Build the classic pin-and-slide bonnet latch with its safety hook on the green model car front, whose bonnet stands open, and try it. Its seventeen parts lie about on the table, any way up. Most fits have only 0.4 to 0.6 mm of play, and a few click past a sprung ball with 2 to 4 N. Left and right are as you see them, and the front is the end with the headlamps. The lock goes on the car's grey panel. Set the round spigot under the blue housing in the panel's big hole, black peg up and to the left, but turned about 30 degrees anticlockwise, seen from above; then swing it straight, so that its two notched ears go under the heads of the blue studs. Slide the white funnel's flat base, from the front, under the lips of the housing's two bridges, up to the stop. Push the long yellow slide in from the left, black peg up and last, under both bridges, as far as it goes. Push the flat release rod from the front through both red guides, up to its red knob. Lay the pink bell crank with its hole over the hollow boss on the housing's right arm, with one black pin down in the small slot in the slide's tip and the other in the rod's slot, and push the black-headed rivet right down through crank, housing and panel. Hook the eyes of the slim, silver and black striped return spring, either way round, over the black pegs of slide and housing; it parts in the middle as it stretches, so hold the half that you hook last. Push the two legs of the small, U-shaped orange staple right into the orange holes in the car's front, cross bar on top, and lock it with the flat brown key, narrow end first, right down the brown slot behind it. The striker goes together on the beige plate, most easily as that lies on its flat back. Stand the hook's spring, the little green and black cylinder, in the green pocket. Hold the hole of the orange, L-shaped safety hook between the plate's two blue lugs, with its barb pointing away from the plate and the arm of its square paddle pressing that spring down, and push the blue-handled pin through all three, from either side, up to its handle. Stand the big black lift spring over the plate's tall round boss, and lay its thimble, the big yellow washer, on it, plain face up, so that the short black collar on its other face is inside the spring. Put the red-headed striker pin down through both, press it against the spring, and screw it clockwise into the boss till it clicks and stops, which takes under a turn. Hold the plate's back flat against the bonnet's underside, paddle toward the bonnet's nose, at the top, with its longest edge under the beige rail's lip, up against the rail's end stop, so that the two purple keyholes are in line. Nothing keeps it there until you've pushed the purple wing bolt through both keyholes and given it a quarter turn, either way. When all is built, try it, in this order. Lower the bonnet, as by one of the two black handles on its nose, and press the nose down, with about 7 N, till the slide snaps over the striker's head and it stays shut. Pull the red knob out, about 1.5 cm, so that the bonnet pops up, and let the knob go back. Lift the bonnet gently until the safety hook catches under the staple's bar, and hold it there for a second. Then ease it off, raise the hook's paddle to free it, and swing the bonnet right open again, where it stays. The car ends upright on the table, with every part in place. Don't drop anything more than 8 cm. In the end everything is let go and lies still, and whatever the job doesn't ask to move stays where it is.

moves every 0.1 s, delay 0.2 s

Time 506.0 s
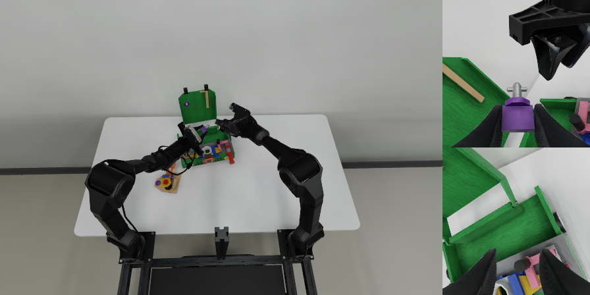C560 R506706396473580553590541485035 L482693387559527577556555438023

R461511489520470488507 L424486503485477515490
R457511483519469490505 L424485496485477513490
R454513475517467491507 L425485486484478511490
R453514468515466492506 L427484478484478510490
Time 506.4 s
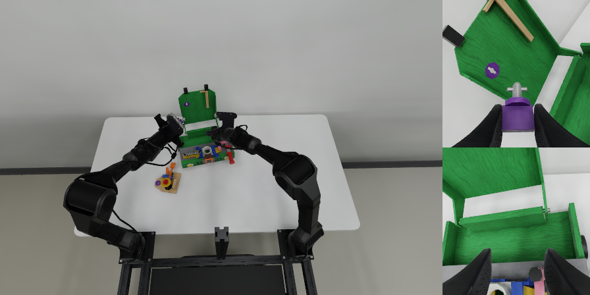C560 R495708393465570562594527522043 L457688391531546583561558445023

R453515460513465493508 L430484469484478509490
R454517455512464493506 L432484464484477508490
R456520448510464494507 L436484456484478506490
R459522443508463495505 L440484451483478505490
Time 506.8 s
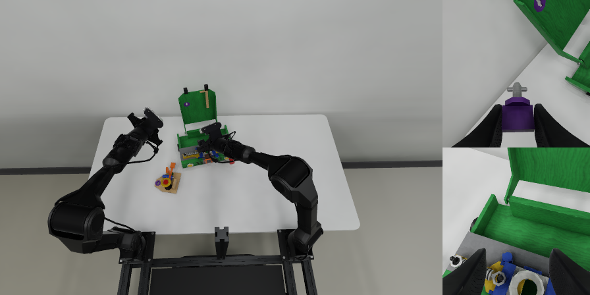C560 R481710383448563557580514558051 L433680384505561579568556453023

R463524436505463495505 L447484444483478503490
R467525432504463495500 L452485440483479502490
R472529432502465496500 L461488439485481501490
R477532435500467496500 L468490441486482500490
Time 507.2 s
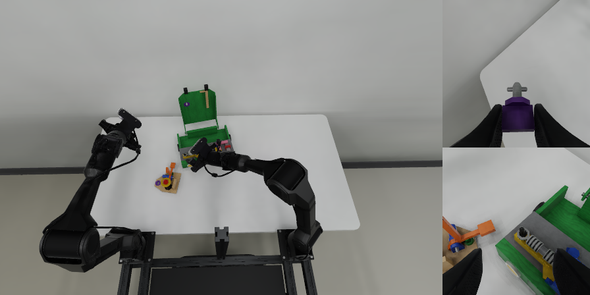C560 R468715364431561539551503586057 L413673369482572567576554463023

R479536453500476497500 L482495461490489499490
R479540469500484497500 L492499480494494499490
R486529484500492498500 L499501493496498499490
R491515494499497500500 L501502498
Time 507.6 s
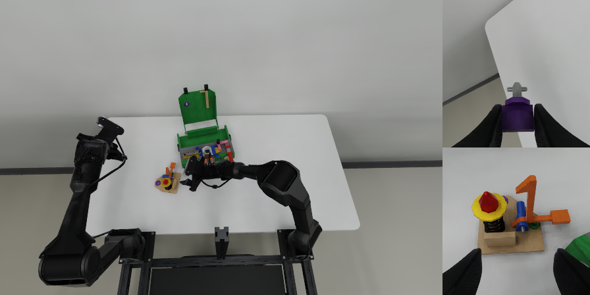C560 R460724346424563515520500598058 L403669353470579554581551471023

R493503499 L501502499
R494500500 L501502499
R496501500 L501503499
R497502500 L501503500
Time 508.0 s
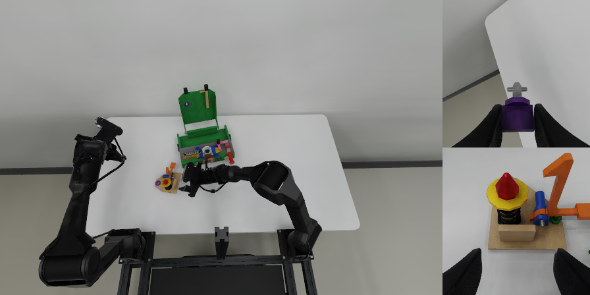C560 R458730343424564512516500599058 L402669352470579553582550471023

R497502500 L501502500
R498501500
hold
hold
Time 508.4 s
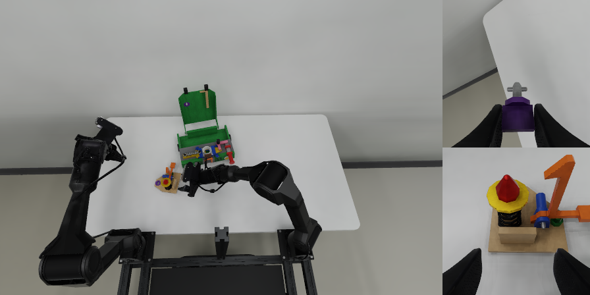C560 R458730343424564511515501599058 L402669351470580552582549471023

hold
R494505501
R487510501
R484513502
R485513501
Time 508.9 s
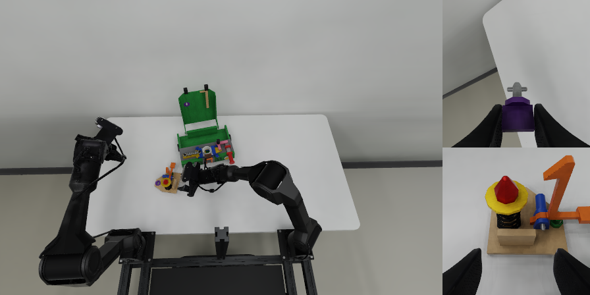C560 R456731343424564511515501599058 L402669351470580551582549471023

R489510501501501499500
R492509502
R494507503
R495507503
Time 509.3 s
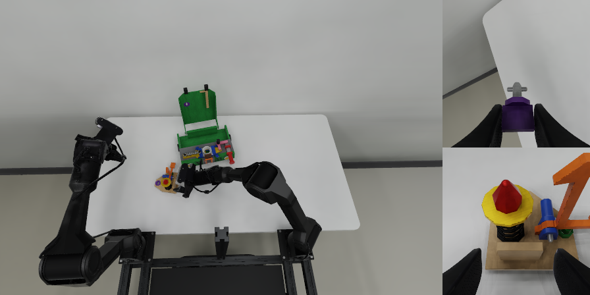C560 R451734343423563511516502599058 L402669351470580551582549471023

R495507503
R495507503
R495507502
R497505502
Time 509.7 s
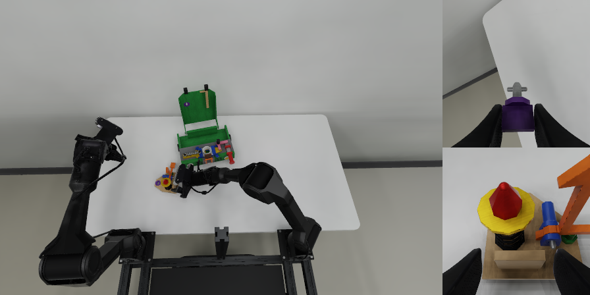C560 R449736344423563511516502599058 L402669351470580551582549471023

R500503502
R501502502
R502502502
R502502502501501499460
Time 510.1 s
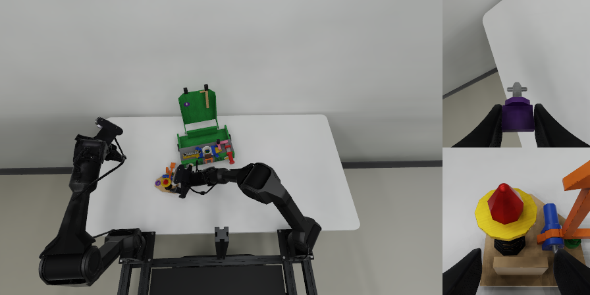C560 R448738344423563511516502599058 L402669351470580551582549471023

R502502502500501499460
R501502501500501499460
R501502501500500499461
R502502501501500499461
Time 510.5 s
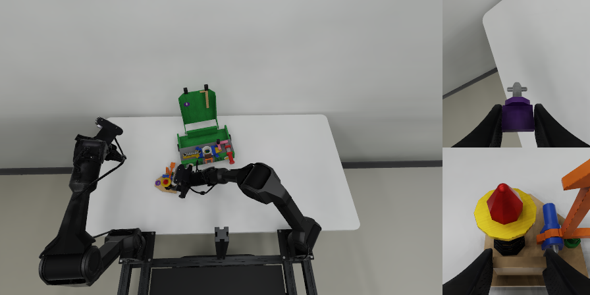C560 R448738344423563512516502599040 L402669351470580551582549471023

R501501500501500499461
R501501500
R502501501
R502502500
R501501500
R501496500
R501491500
R501483500
R500476500
R501464505504498502490 L512506521507498492490
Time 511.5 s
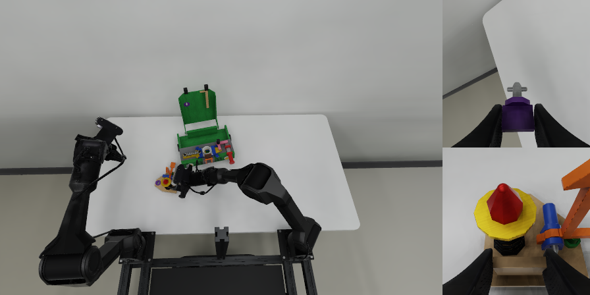C560 R448737344424564512517501599040 L402669351470580551582549471023

R501451511507496504490 L524511542514496485490
R504447526516491507490 L535515556519494478490
R509450539523488509490 L542518559521494474490
R511452548529485511490 L544518555520493471490
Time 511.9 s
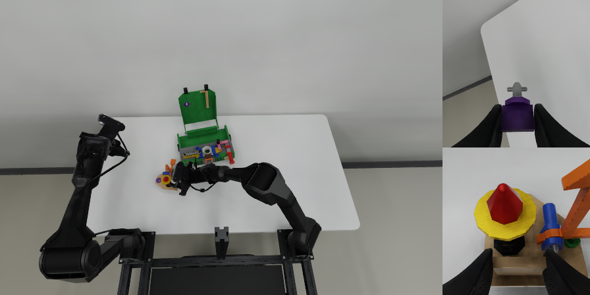C560 R449731346426565514514495599040 L406671359475578557587544477023

R511451551531484512490 L546517551519492469490
R512449550533485513490 L546515546517492468490
R516450554534487512490 L546514542516492467490
R522454556535491511490 L544513537514492467490
